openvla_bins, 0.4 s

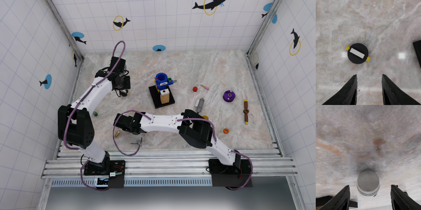R -105 100 989, -5 -1 100, -100 -7 -5, 46. L -184 -110 979, 3 -2 100, 100 -4 -3, 28. Camera 945, -4 -49 -87

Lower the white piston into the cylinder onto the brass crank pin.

127 129 135 128 128 128 127 128 128 128 128 128 128 76
